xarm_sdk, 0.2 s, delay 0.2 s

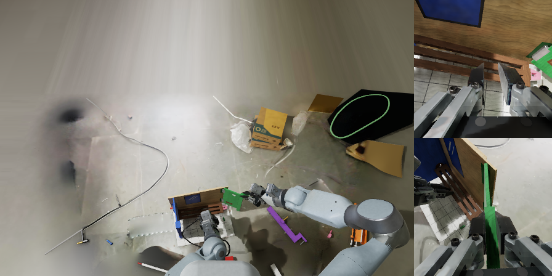R 482 -127 252, 29 65 -70, 92 -39 2, 12. L 437 39 110, 70 12 -71, 31 -94 14, 17. Camera 41 14 1564, 50 2 -87, 1 -100 -2
right.set_servo_cartesian([482.2, -127.2, 252.4, 178.3, -45.6, 68.3])
right.set_gripper_position(104)
left.set_servo_cartesian([436.7, 39.1, 110.1, 168.5, -44.0, 26.2])
left.set_gripper_position(146)

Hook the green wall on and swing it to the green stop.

right.set_gripper_position(0)
left.set_servo_cartesian([441.7, 38.6, 108.1, 162.5, -33.6, 44.0])
left.set_gripper_position(143)
